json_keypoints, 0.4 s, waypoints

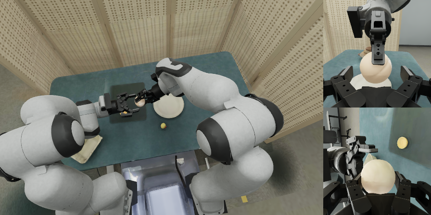R 450 66 214, -16 82 -54, 10 -53 -84, 52. L 448 89 215, 18 -98 -11, -98 -18 1, 85. Camera 2 -19 1063, 43 -3 -90, -10 -100 -1
{"right": {"points": [469.2, -32.9, 279.2, 446.7, 85.3, 244.2, 453.7, 46.7, 183.7]}, "left": {"points": [426.6, 205.8, 228.2, 396.7, 78.9, 215.0, 499.9, 98.1, 214.3]}}

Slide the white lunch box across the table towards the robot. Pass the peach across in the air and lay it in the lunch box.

{"right": {"points": [469.0, -32.8, 279.1, 448.2, 74.6, 227.3, 451.4, 57.3, 200.1]}, "left": {"points": [427.2, 190.7, 225.9, 397.7, 63.9, 211.7, 500.8, 83.4, 211.5]}}
